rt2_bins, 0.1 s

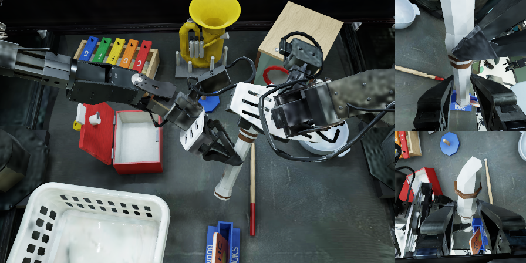R -15 -79 237, 39 21 -90, -24 -92 -32, 31. L -56 -52 189, -37 -81 -45, -75 -3 67, 24. Camera -296 21 770, 45 -1 -89, -2 -100 -1

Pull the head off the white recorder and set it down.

0 129 127 130 128 128 128 255 128 128 128 128 128 128 255
